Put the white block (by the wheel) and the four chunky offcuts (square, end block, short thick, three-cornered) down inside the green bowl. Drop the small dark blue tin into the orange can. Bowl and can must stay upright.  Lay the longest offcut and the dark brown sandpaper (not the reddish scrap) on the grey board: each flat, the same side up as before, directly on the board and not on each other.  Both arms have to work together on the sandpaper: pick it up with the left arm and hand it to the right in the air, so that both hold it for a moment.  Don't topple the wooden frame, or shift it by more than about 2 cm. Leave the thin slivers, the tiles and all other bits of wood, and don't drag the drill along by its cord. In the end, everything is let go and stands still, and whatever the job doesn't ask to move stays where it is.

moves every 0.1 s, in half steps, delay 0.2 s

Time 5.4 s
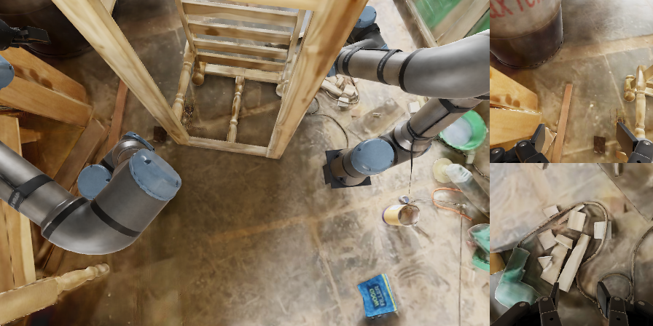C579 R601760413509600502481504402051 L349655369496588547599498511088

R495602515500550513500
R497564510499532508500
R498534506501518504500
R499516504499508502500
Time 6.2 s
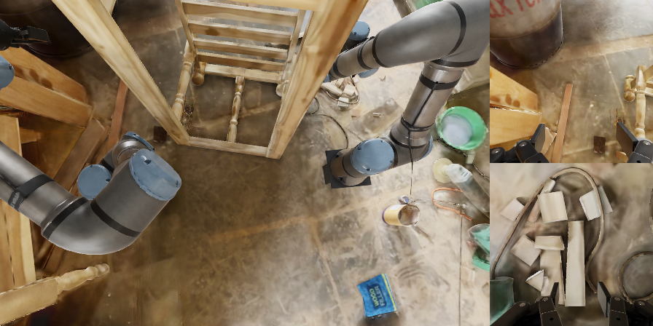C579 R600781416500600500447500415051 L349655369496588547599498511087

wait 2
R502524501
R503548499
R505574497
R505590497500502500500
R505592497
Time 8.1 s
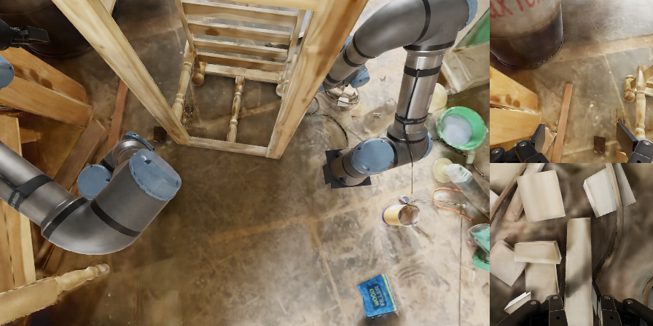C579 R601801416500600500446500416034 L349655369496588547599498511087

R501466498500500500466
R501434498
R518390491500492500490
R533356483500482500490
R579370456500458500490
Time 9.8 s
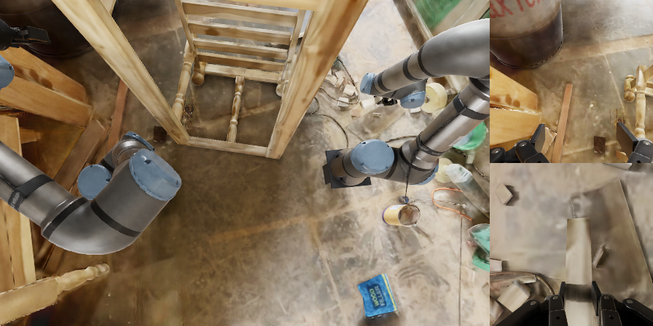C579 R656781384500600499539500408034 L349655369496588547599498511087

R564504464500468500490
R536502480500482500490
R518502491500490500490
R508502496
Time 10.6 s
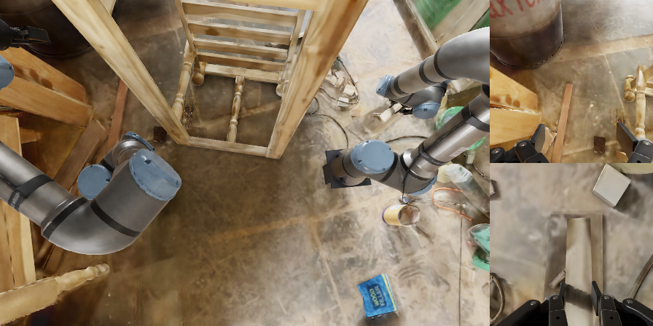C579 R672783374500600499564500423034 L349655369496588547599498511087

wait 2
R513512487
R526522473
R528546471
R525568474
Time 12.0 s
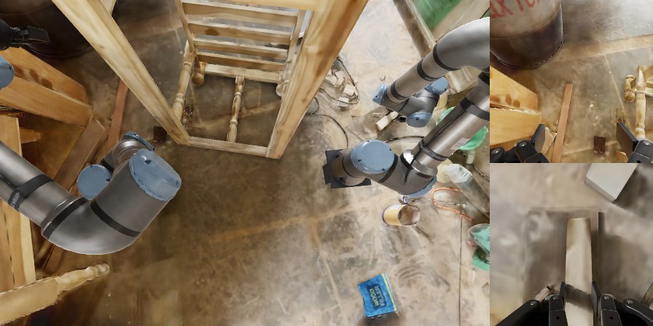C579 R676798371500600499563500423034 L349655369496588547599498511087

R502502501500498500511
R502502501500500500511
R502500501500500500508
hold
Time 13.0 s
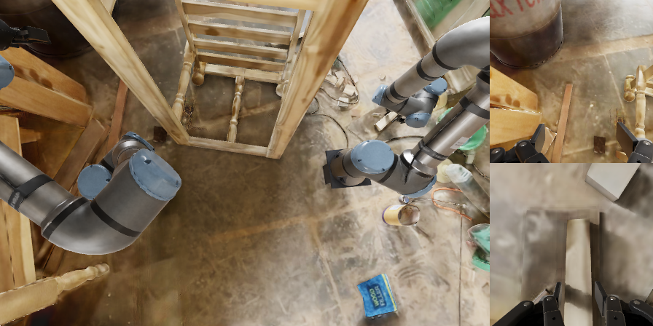C579 R676798371500600499564499423045 L349655369496588547599498511087

R569396535517534474517
R606436555526554458517
R635480569528568446515
R651510578530576438515
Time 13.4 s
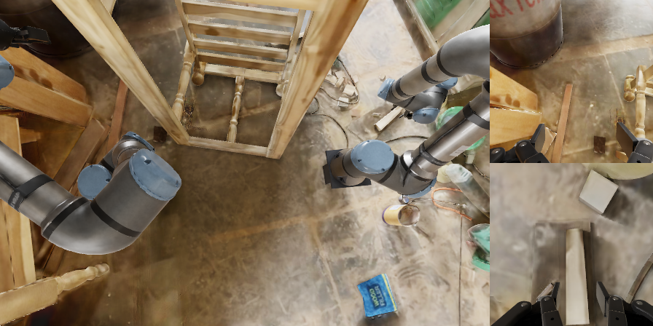C579 R679786373504600502560499420049 L349655369496588547599498511087

R637524571526570445505
R617526561522560450500
R581520541515542467500
R550512527509526478500
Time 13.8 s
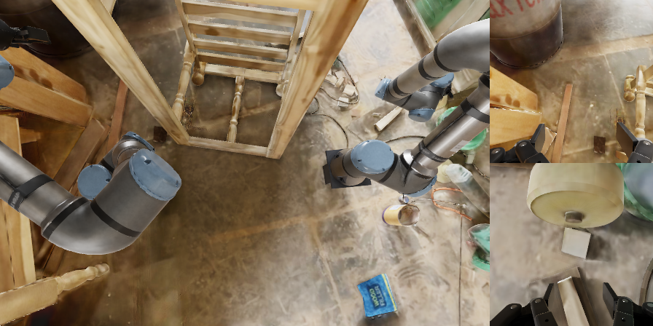C579 R696785381529595508534498406064 L349655369496588547599498511087

R527506515506514489500
R512504508504508495500
R505502504
hold
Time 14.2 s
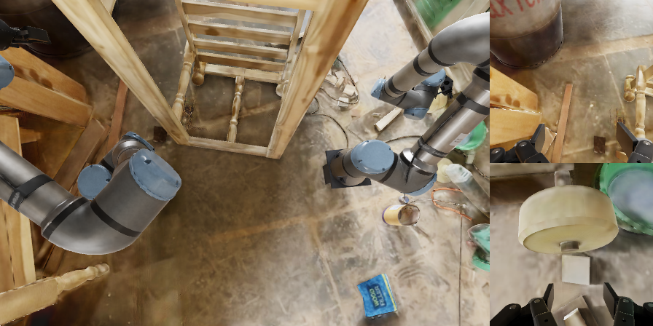C579 R704787385541591508520499402065 L349655369496588547599498511087

hold
hold
hold
hold
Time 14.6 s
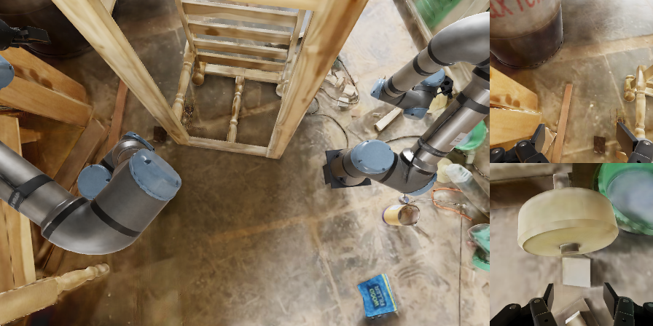C579 R705787385541591508519500402065 L349655369496588547599498511087

R508520502
R518540504
R528560505
R534574505
R534572505
R530566503
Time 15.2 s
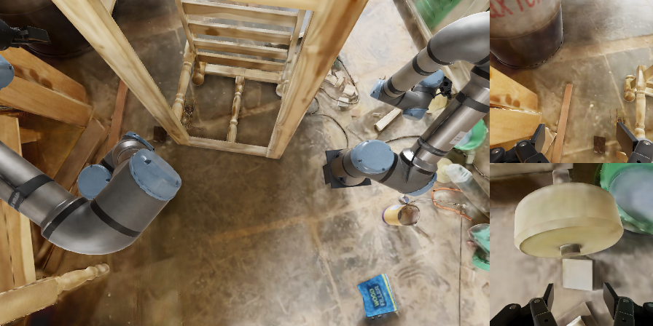C579 R706791386541591508519500402065 L349655369496588547599498511087

R524554504
R520542502
R514528502
R508518501
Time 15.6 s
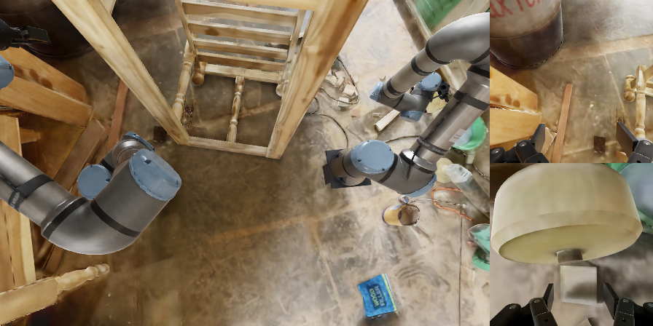C579 R710799387541591508519500402065 L349655369496588547599498511087

R506510500498502499460
R504504499498502499460
R503502499500502500460
hold
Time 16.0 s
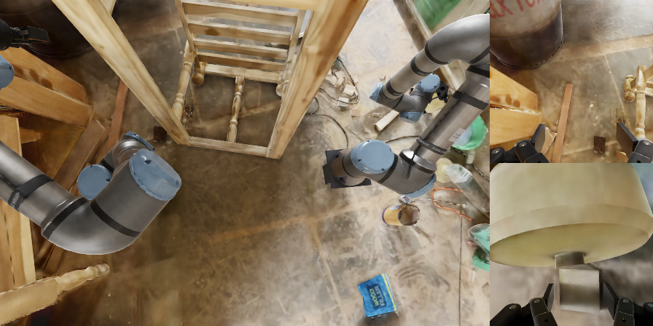C579 R711802387541591508519500402065 L349655369496588547599498511087

R501502498500500500460
R500500500500500500460
R500500500500500500460
R486472498
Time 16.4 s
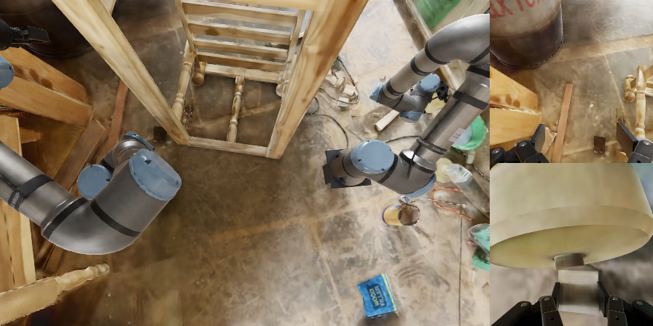C579 R711802387541591507518500402049 L349655369496588547599498511087

R475444494
R462396481
R454356473
R473332441
R494320414500502500490
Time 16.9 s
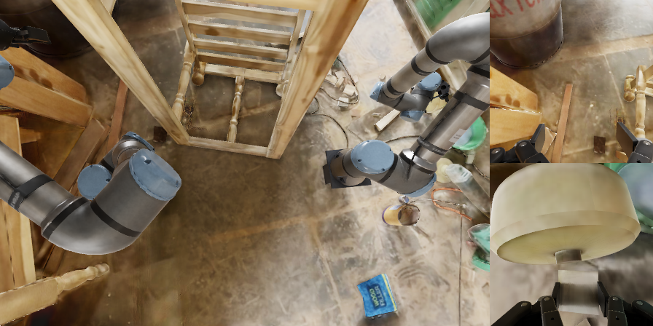C579 R710798386541591507518500402049 L349655369496588547599498511087

R531326384
R561336362500506500490
R609374365500506500490
R646408373500508500490
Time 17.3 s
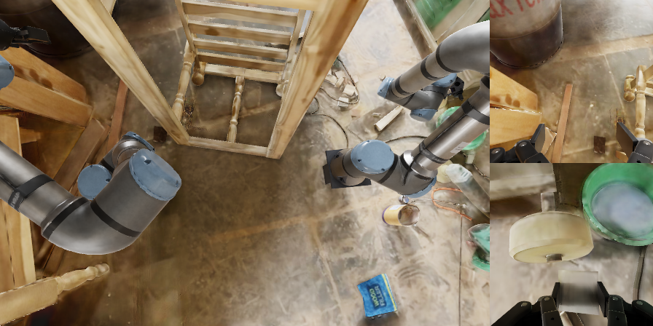C579 R708776377541591507517500401049 L349655369496588547599498511087

R680466405500508500490
R703510437501510498490
R716548462501510498490
R721574479500510500490
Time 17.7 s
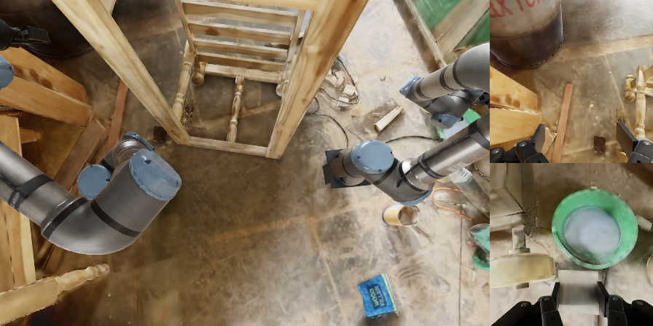C579 R724764363542591505514499401049 L349655369496588547599498511087

R718586488500508500490
R714590495500508500490
R684580496500506500490
R656570498
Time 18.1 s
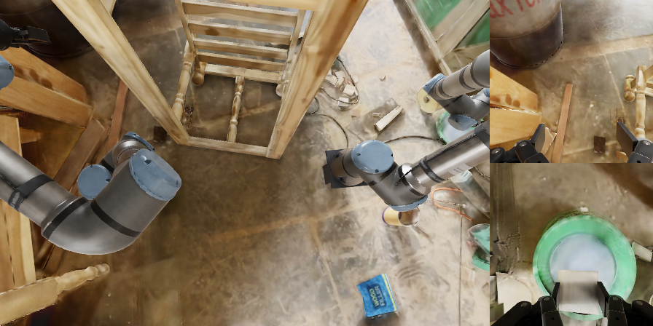C579 R750772360542591503509499400049 L349655369496588547599498511087

R606548498
R566530498
R536516499
R517508499
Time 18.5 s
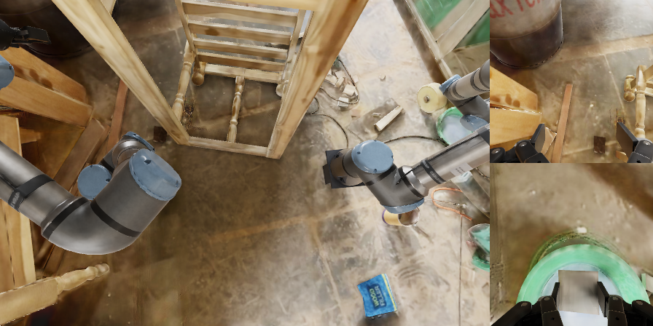C579 R769780359542591502507499400049 L349655369496588547599498511087

R508504501
hold
hold
hold
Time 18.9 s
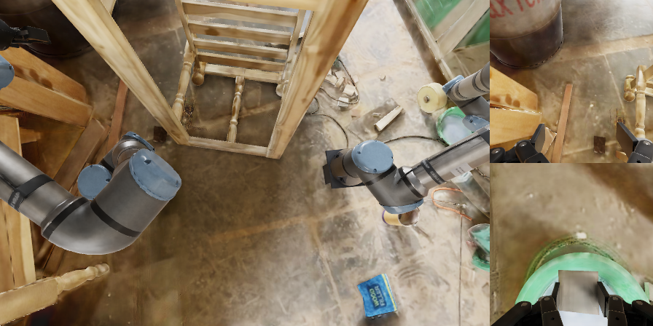C579 R773782359542591502507499400049 L349655369496588547599498511087

R496498501
R496498501
R496498501
hold
R499496502
R502494501
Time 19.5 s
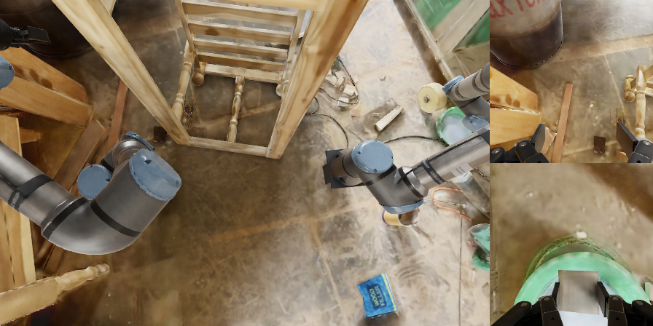C579 R772782359542591502507499400049 L349655369496588547599498511087

R502496501
hold
hold
hold
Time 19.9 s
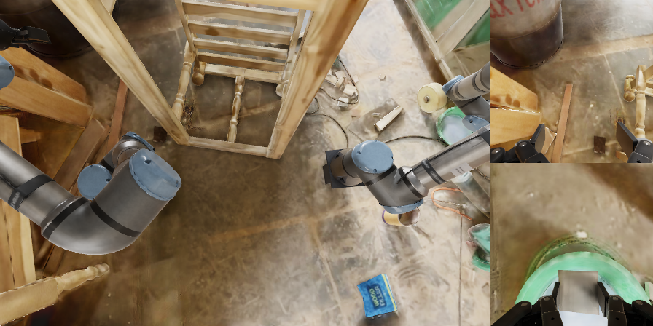C579 R772782359542591503507499400049 L349655369496588547599498511087

hold
R498520487
R493540475
R492566474
R490588478
R492594485
R494594492
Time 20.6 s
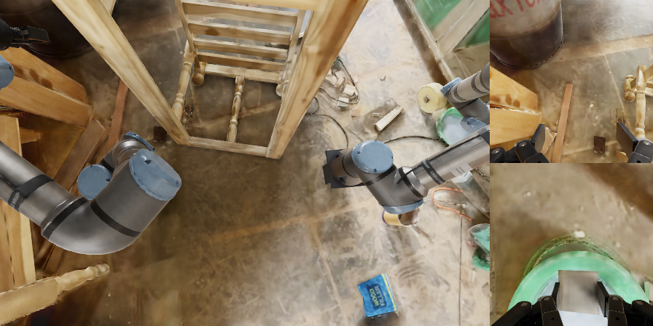C579 R772785358543590503507500400049 L349655369496588547599498511087

R496580494
R499568497
R499548497
R498532499
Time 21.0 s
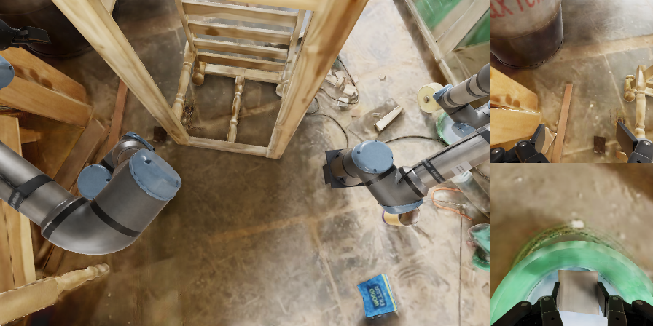C579 R771795356542591503507500400049 L349655369496588547599498511087

R498520499499502502514
R498512499499502502511
R498508499500502500511
R498506499499500502511
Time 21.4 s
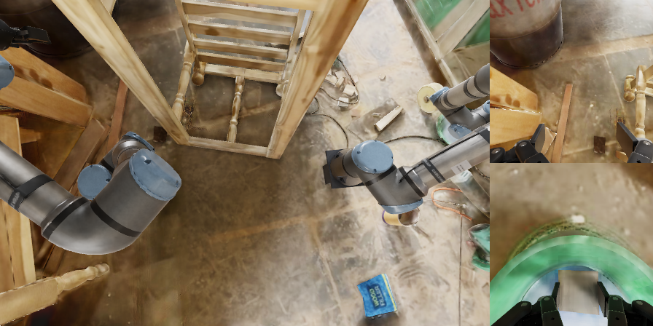C579 R771799356542591503507500400049 L349655369496588547599498511087

R498506499500500500509
R500504500
hold
hold
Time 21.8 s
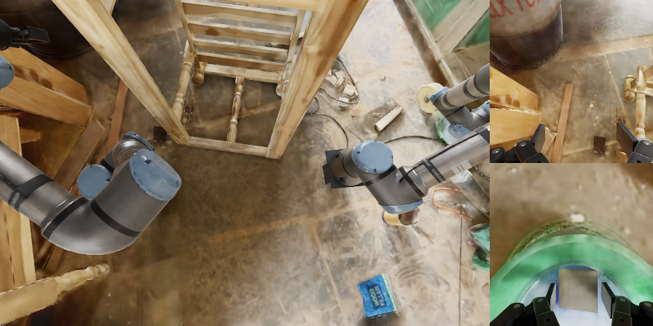C579 R771799356542591502506500400060 L349655369496588547599498511087

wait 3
R488472498
R475444498
R446406499499498502500
R420374500499494502500
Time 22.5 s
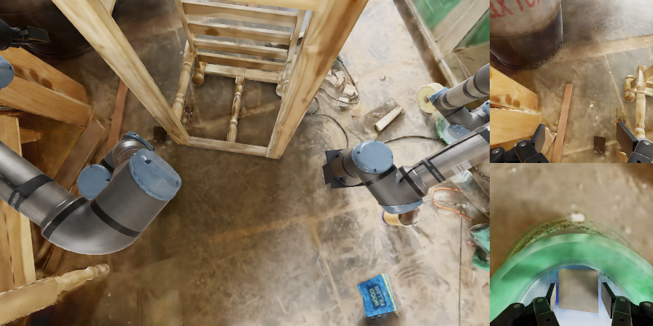C579 R771799356542591502507500400060 L349655369496588547599498511087

R382370506498486506500
R349374512497478510500
R319390521498468514500
R298406525497460516500
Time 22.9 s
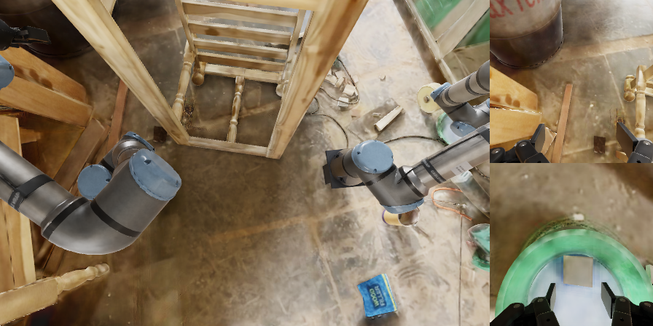C579 R763787356541591503509499400060 L349655369496588547599498511087

R285424534494456517505
R277438541494452519505
R275456552492450518506
R274472562490450518506
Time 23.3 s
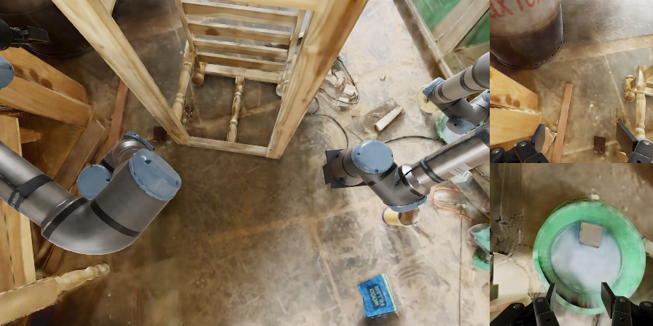C579 R740775360535593508524499403060 L349655369496588547599498511087

R277492573490450518500
R280506582488450517500
R284520590486448517500
R287528595487448515500
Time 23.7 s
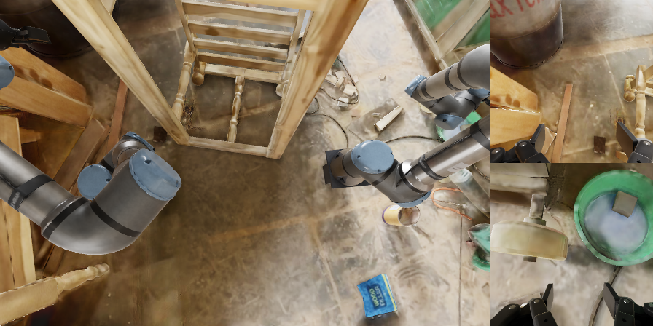C579 R713771368526596511544498410066 L349655369496588547599498511087

R288534598485450514500
R288536598485450514500
R290536598485450514500
R290538598485450514500
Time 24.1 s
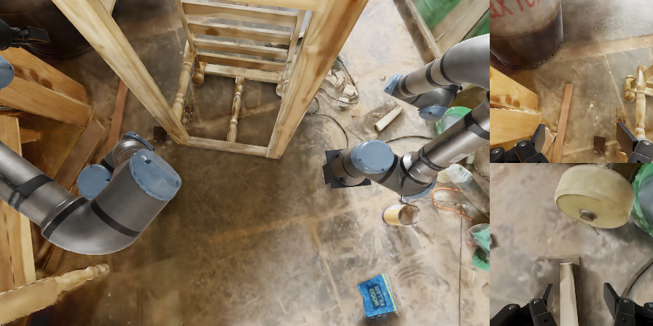C579 R688774380517598510562497422066 L349655369496588547599498511087

R290540598484450516500
R290542598484450516500
R296540598485450514500
R301538596485452514500
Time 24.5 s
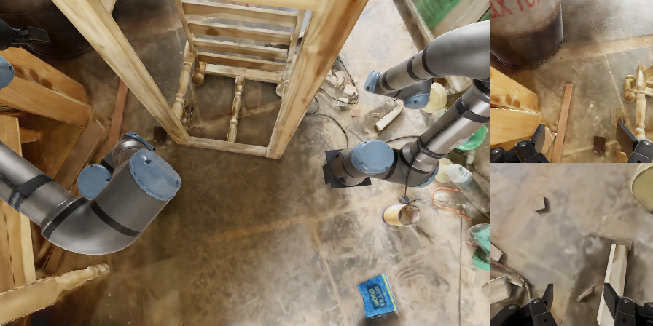C579 R663778392509599507577497437066 L349655369496588547599498511087

R329532581488460511500
R356526569489466509500
R401518546492476506500
R438512528494486504500
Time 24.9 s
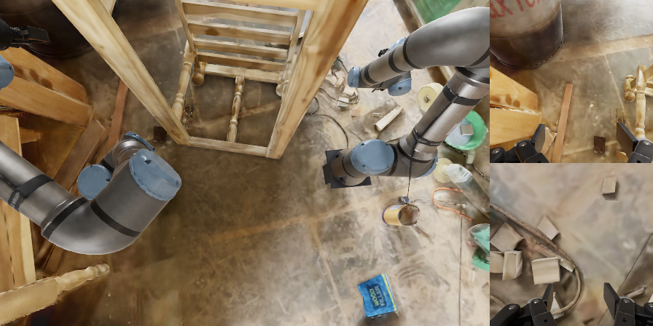C579 R640783404503600502588499453066 L349655369496588547599498511087

R466506514497492503500
R484504505
R491502501
R496502499
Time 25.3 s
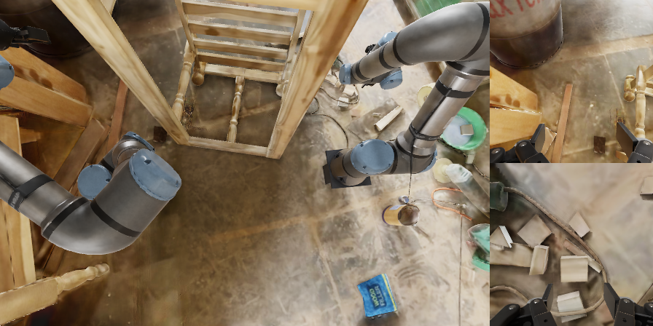C579 R630785408500600500592500460066 L349655369496588547599498511087

hold
hold
hold
hold
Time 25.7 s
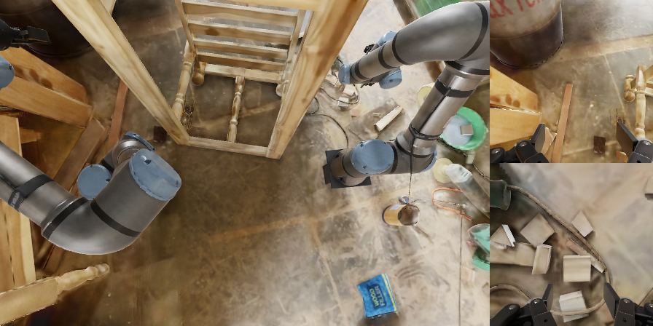C579 R629785408500600500592500461066 L349655369496588547599498511087

R502522501
R503544503500498500500
R503566505
R504580506
R503578505
R503572503
R501558503
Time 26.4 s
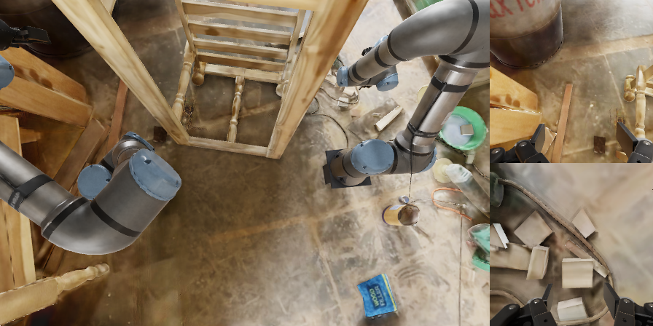C579 R629790408500600499592500461066 L349655369496588547599498511087

R501548503
R501532503
R501520503
R501510503501498498460
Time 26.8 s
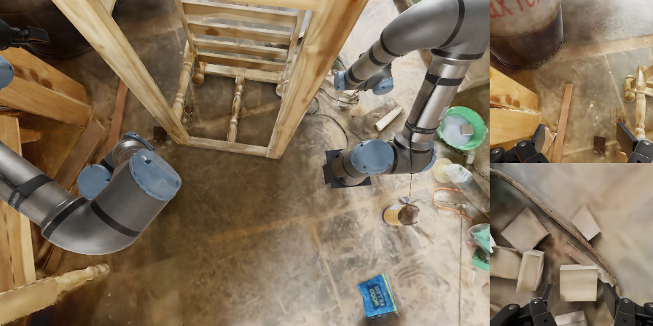C579 R630799409500600499592500462066 L349655369496588547599498511087

R501504503501498498460
R501500503501500498460
hold
R499498502500500500460
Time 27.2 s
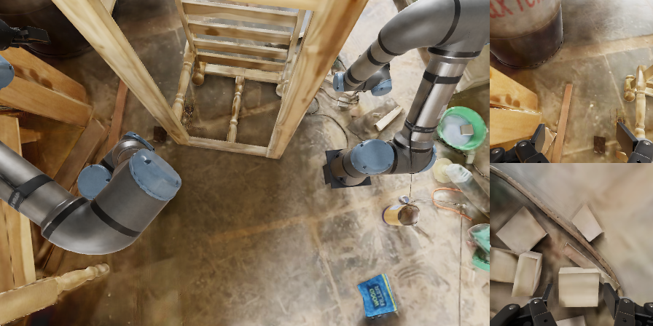C579 R630801409500600499593500462058 L349655369496588547599498511087

R500498500500500500460
R500498500500500500460
R500498500500500500460
hold
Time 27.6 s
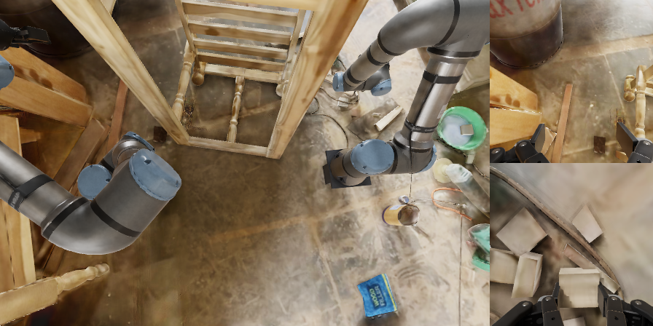C579 R630801409500600500593499462047 L349655369496588547599498511087

R500470500
R500440500
R511398491
R522366484500502500490
R563372455500506500490
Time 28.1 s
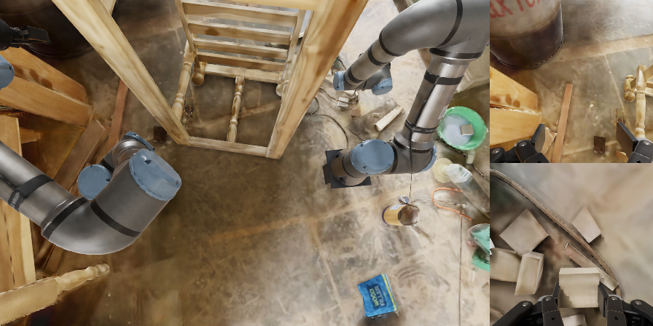C579 R630800409501600500593499462047 L349655369496588547599498511087

R600386431500508500490
R636424405500512500490
R660454388500514500490
R674478377500516500490
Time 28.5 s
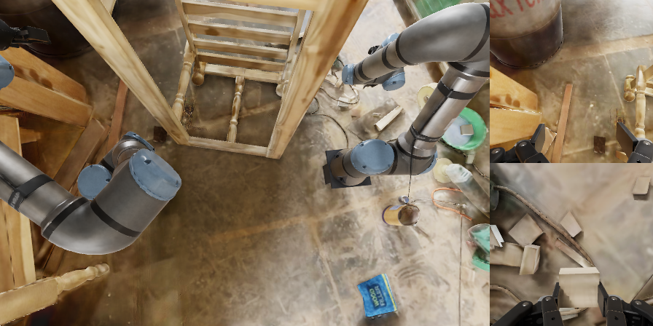C579 R636783405500600500592499460047 L349655369496588547599498511087

R682494372499516502490
R688500372499516502490
R692504373500516500490
R695504378500516500490
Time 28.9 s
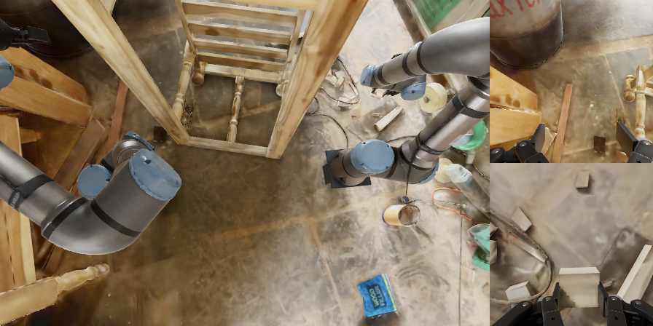C579 R656779392500600500589499455047 L349655369496588547599498511087

R697506383500518500490
R701508386500518500490
R703508391500518500490
R706508396500516500490
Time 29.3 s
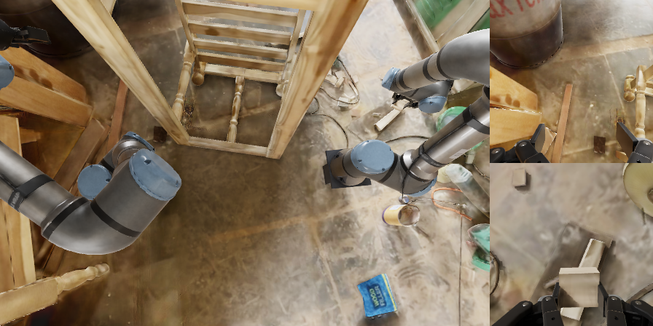C579 R677779379500600500586500450047 L349655369496588547599498511087

R708508401500516500490
R713508407500516500490
R715508412500516500490
R716508416499516502490
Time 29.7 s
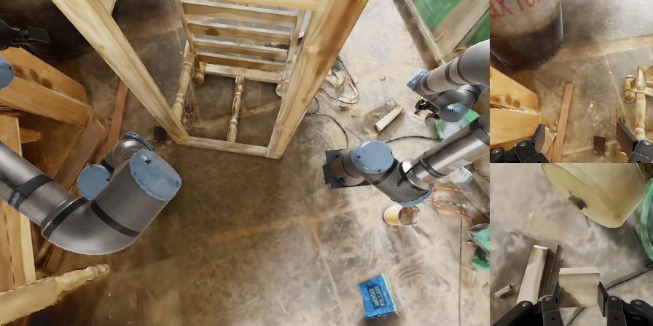C579 R704780365500600500582500443047 L349655369496588547599498511087

R717508419499518502490
R710508423499516502490
R704508427500516500490
R674508436500514500490
